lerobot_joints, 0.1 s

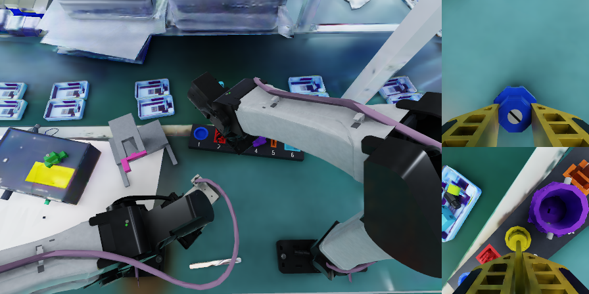R joints 41 100 66 -47 22 94, 295 -53 71, 36 -18 -92, -78 -60 -19, 6. L joints -67 54 20 -32 -10 -21, 101 60 33, 31 -30 -90, -70 -71 0, 27. Camera 22 2 590, 41 -1 -91, -2 -100 0
{"right_j1.pos": 41.3, "right_j2.pos": 100.1, "right_j3.pos": 65.8, "right_j4.pos": -46.6, "right_j5.pos": 21.7, "right_j6.pos": 94.0, "right_grip.pos": 6, "left_j1.pos": -67.5, "left_j2.pos": 53.9, "left_j3.pos": 19.8, "left_j4.pos": -32.2, "left_j5.pos": -9.5, "left_j6.pos": -20.8, "left_grip.pos": 29}

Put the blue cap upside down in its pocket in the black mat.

{"right_j1.pos": 38.7, "right_j2.pos": 103.7, "right_j3.pos": 69.7, "right_j4.pos": -49.6, "right_j5.pos": 17.2, "right_j6.pos": 91.5, "right_grip.pos": 0, "left_j1.pos": -67.5, "left_j2.pos": 53.9, "left_j3.pos": 19.8, "left_j4.pos": -32.2, "left_j5.pos": -9.5, "left_j6.pos": -20.8, "left_grip.pos": 0}
